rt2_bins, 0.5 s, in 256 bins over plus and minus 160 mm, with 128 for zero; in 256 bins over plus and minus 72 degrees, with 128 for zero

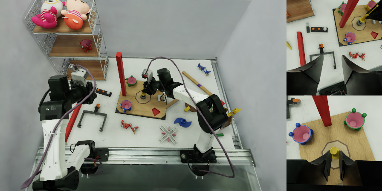R 379 8 120, 34 80 -50, 92 -39 0, 16. L 234 273 293, 76 -31 -57, -31 -95 11, 45. Camera -160 31 953, 51 -2 -86, 1 -100 3

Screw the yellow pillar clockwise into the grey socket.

0 128 129 126 128 128 128 255 128 128 128 128 128 128 121
